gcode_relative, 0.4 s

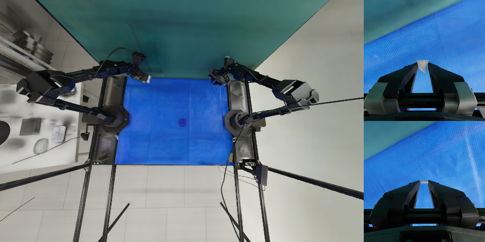R 285 -264 106, 19 12 -97, -40 -89 -19, 12. L 281 249 104, 26 -19 -95, -36 -93 9, 14. Camera -163 2 786, 21 -4 -98, 2 -100 5

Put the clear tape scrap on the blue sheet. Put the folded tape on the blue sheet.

T1 G91 G1 X-16.7 Y101.4 Z-20.9 A0.6 B-0.6 C11.7 S4.4
T2 G91 G1 X-19.0 Y-82.8 Z-24.5 A0.9 B-0.2 C-12.7 S7.2
